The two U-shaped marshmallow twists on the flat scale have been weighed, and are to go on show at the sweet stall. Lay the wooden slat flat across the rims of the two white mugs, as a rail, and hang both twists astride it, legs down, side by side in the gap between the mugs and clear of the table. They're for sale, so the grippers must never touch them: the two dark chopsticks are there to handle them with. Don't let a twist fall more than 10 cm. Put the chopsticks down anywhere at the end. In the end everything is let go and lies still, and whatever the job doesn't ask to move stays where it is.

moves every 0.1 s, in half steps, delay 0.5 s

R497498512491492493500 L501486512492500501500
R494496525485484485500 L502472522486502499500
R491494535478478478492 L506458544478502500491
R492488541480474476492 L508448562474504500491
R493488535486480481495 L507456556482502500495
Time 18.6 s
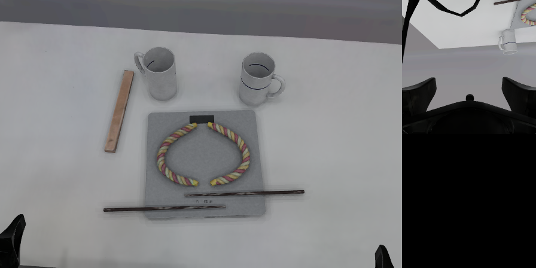C564 R573643271513548587402496517100 L419648287508555583400505507099

R491490537486480483495 L514464563484504499495
R494492541484478479495 L517470573480504500495
R493492537486480481500 L516476567482502500500
R493494539486478481495 L515482573484498499495
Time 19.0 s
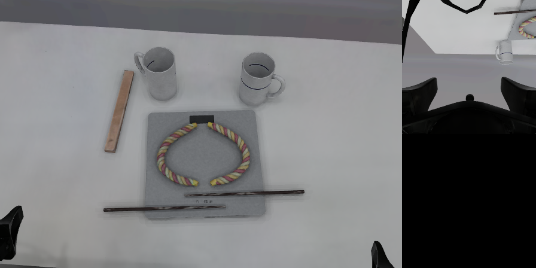C564 R572644275509558581400507507093 L419644292508566575400505507091

R494498543486476479495 L513488579484498499495
R493498539488478483500 L514492571486500499500
R490500543486476483495 L517498575486502499500
R486504547484474483495 L521506578484502499500
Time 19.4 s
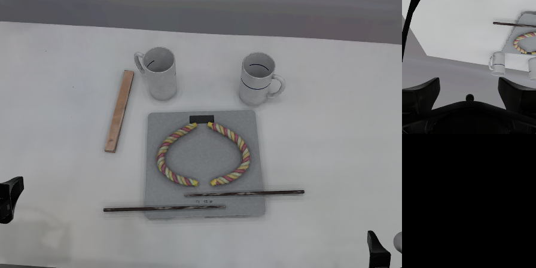C564 R570644280505566575401515494088 L421640301511575565401505510086

R490502541489478485500 L520506570486502499500
R490506543489476485495 L522514570488502499493
R488510547486474483495 L525522574486502499493
R490510543489476485500 L524518566488502499500
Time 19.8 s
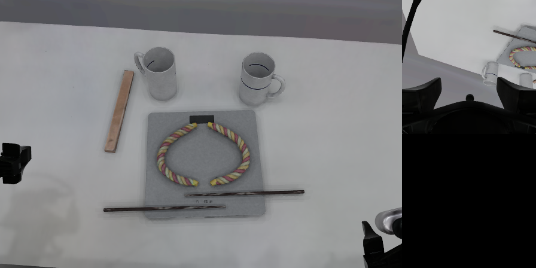C564 R569646286503572569405523479082 L422639312509582557400505508082

R486514543489476485495 L526524566488502499500
R484518546487474485495 L526530568488502499500
R486516541489476487500 L523528560490500499500
R486520543489474487495 L525534560490500499493
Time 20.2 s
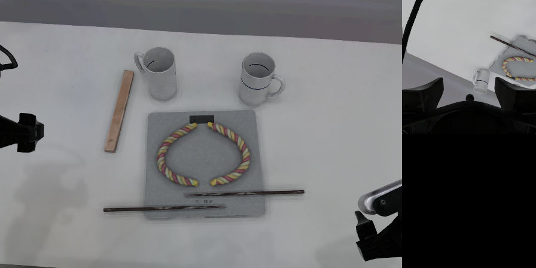C564 R567648292501579562411528465075 L425644324508588547400504509076

R482526546487472485495 L528540562488500499493
R483524540489474487500 L525536556490500499500
R481528540489474489495 L525544554490500499500
R480534542487472487495 L527550556488500501500
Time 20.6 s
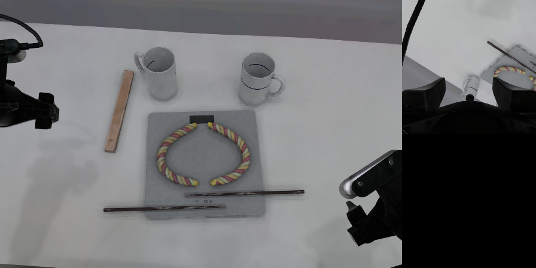C564 R564653299499585553420531449070 L428650335507592538401503510074

R481530540489474489500 L524544548490500501500
R479536538489472489495 L524548546490500501494
R480542540487470489495 L524554548490500501494
R481536536489474491500 L522548542492500501500
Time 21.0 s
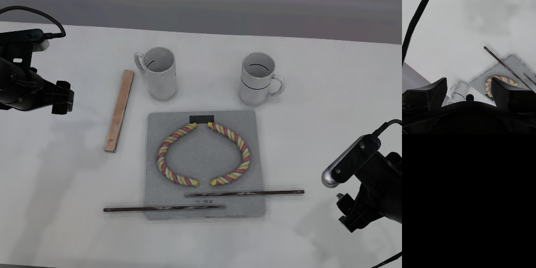C564 R562659304498590544431530435063 L432658343506595530401503511069

R479542534487474491495 L524554540492500501500
R475548534487470491495 L524560540490500501500
R479544530489474493500 L521552536492500501500
R478548528487472493495 L521560534492500501494
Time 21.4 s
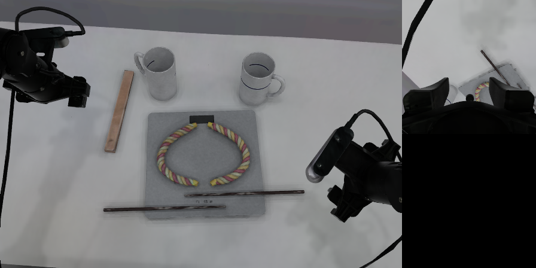C564 R559666309497593536442528424058 L435666349505597523401503511064

R476556528485470493495 L523566534492500501494
R478548524487474493500 L521556530492500501500
R478556520487472493495 L522562526492500503500
R476562520487470493495 L522566526492500503500
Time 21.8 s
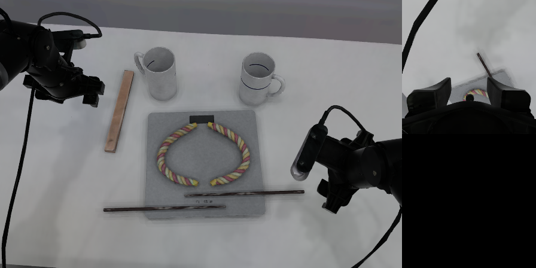C564 R556674313497596527456523413053 L437676354504599516401502512064

R480554520490472495500 L520558520492500503500
R481556516488472495495 L518560518492500503495
R481556512488474497495 L516558517494500503495
R483554510490476497500 L513554515494500503500
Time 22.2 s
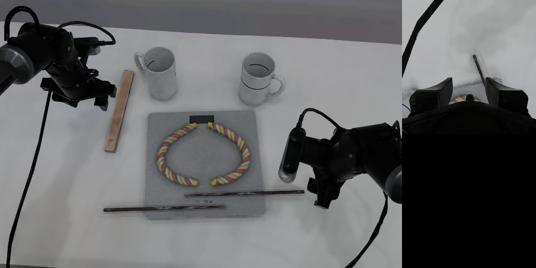C564 R553683316498598518470516406047 L440687358503599510401502513058

R485542507492482499500 L511542513
R487534507494484499500 L509530511498500500500
R489528507496486498500 L509522511
R491526507496488498500 L509520509500500500500
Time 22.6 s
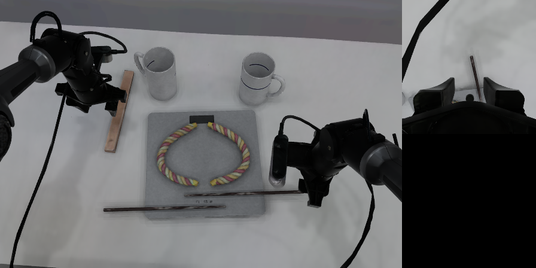C564 R550693318499600509485509401041 L443698360501600504401501513054

R492522505496490498500 L509516507
R494518505496492498500 L509514507500500500500
R494516505498492500500 L509514507
R494516505498492500500 L509514509500498500500
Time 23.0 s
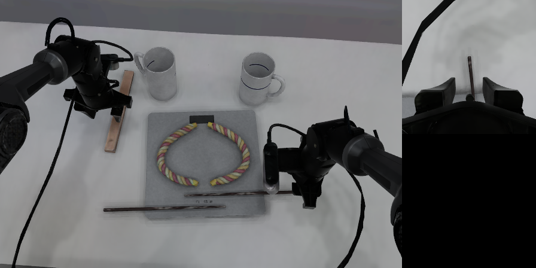C564 R548700318499600504495504400040 L443705361501600501401500513054

R494518505498490500500 L509514507
R494514505498494500500 L507508507
R494506505 L505504506
R497502506 L505500506
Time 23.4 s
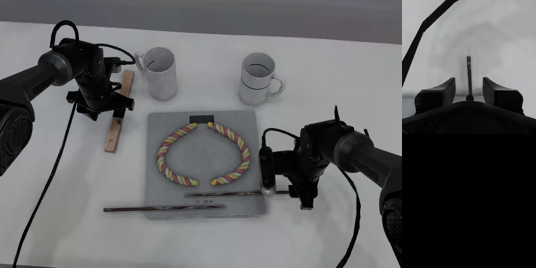C564 R547704318500600501500501400040 L444708361500600500401500514054

R497500506 L505498508
R496500504 L505498506
R496500504 L505498506
L504500504
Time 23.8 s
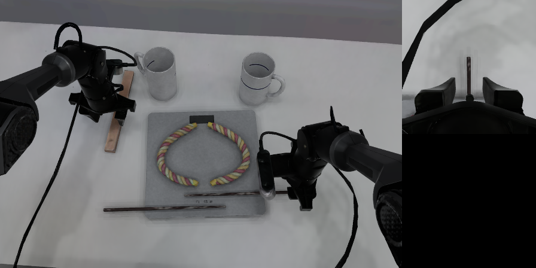C564 R547706317500600500503500400040 L444709361500600499401500513054

L504500504
hold
hold
hold
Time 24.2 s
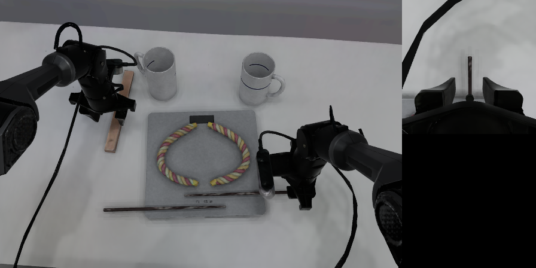C564 R547706318500600500503500400040 L444709361500600500401500513054

hold
R500514498500500500493 L500512500
R502526498500500500493 L500526500
R502542496500500500492 L502540498498502500494
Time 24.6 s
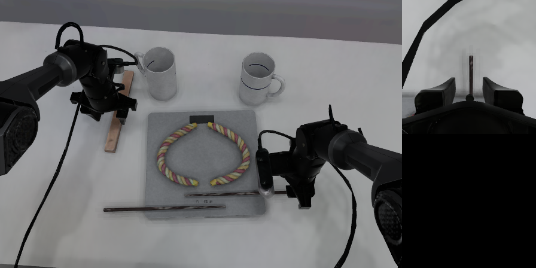C564 R546706318500600500503500400039 L445709362500600500401500513054

R503552492500500500494 L500550496498502500494
R503546490 L500544496
R503536490 L500534496
R501522492 L497522494
R503514492 L497514494
R503508490498500498472 L497510492498502502460
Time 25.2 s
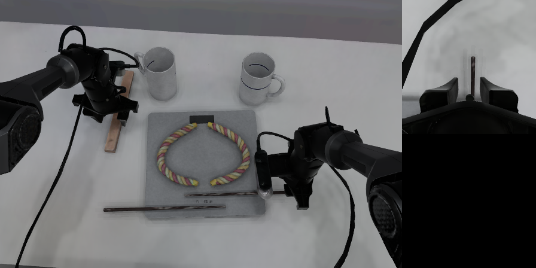C564 R546711319499600501503501400030 L445714362500600500401500513049

R503506490496500498472 L497508492498502502460
R503504490496500498486 L497506492498500502466
R503504490498500498495 L497504490498500500476
R503504492498502498495 L497504490496500500476
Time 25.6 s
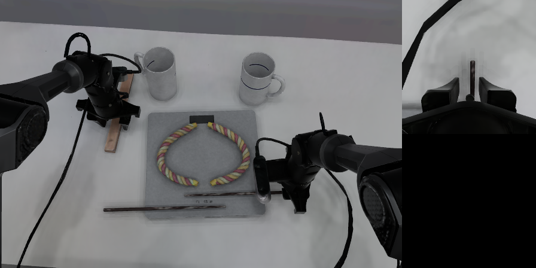C564 R546715319499600501503501400022 L446718363501600501401501513041

R503504492498502500495 L497504490496500500476
R503496492 L497484490
R503486492 L497462490
R501480494 L487436487498506500490
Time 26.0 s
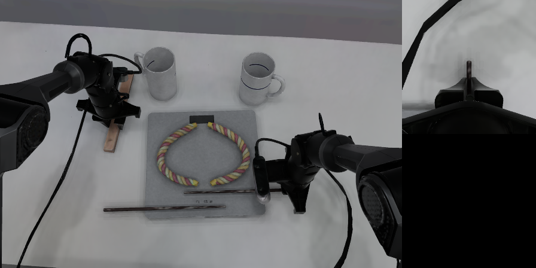C564 R546715319499600501503501400006 L446719363500600501401500514024

R501474494 L479414486498512500490
R500474500 L477422488500514500490
R498478504 L469434485498518500490
R499484506 L462448481498520500490
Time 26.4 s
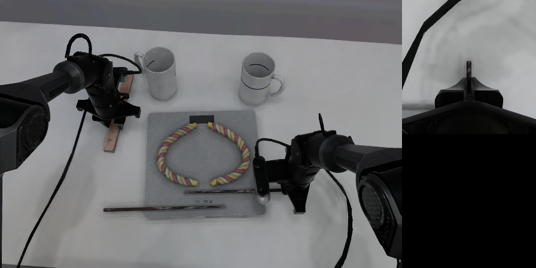C564 R546715319499600501503501400006 L445718362500600501401500514024

R499486506 L462456479496522500490
R499486506 L468462481498518500490
R499486506 L474466484498516500490
R499490506 L479472486498512500490
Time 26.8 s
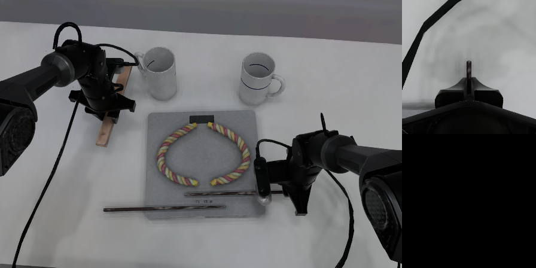C564 R546713317500600499503499400006 L443705361500600502402499522024

R499494506 L483476489498510500490
R500496504 L483478489498508498490
R500498504 L483478489498508498490
R498498504 L485478489498508498490
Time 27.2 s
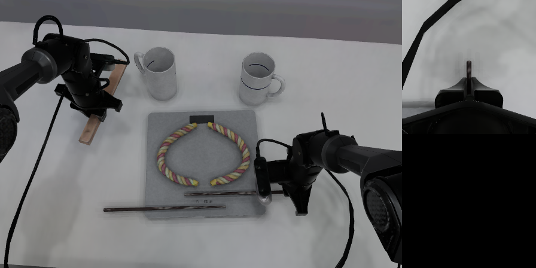C564 R546712317500600500503500400006 L438700359499600501405499530024

R498498504 L485478489498506498490
R498500504 L491482491
L495486492
L497490494
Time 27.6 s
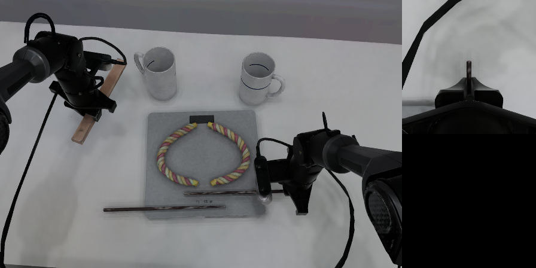C564 R546712317499600500503500400006 L436698358499600501407499536024

L497492494
L497490494
L497490494
L500492496
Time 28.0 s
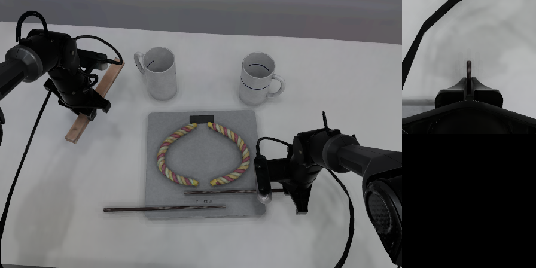C564 R546712318499600500503500400006 L434696358499600501408499538024

L500496498
hold
hold
hold
L490476497504502500490
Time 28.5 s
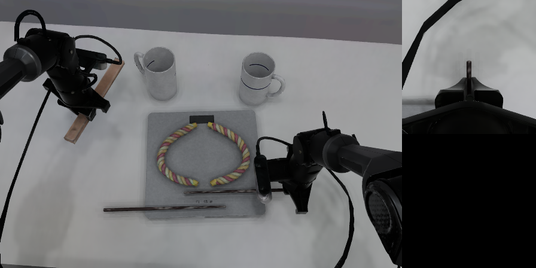C564 R546712318499600501503501400006 L434695357500600500408500539024

L481454492506504499490
L490426495512514501490
L502412502518524504490
L529428511521534508490
L550450520521542512490
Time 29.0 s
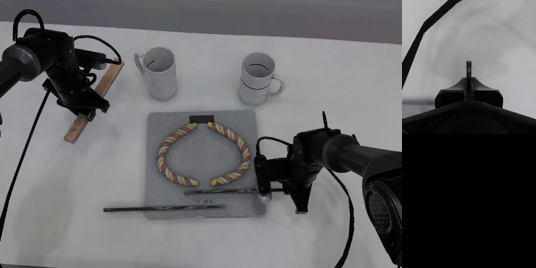C564 R546712318499600501503501400006 L433693357500600501408500539024

L569472528520546516490
L576482537522546516490
L581486547524546516490
L583496551522546516490
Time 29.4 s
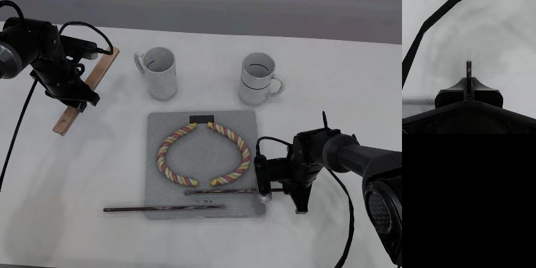C564 R546712318499600501503501400006 L433681357501600509412496547024

L558500541517532511490
L558500539517532511490
L566498542519536512490
L556496537517530511490
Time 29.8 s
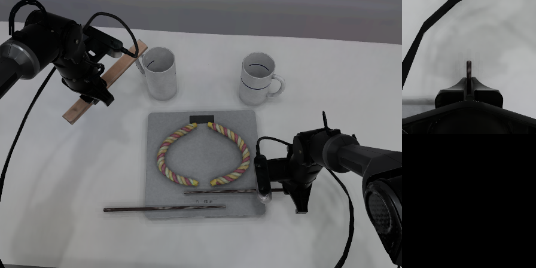C564 R546712318499600501503501400006 L445677360497598518427486566024

L564498538519532510490
L570498544519536510490
L556498537517528509490
L564496538517532511490
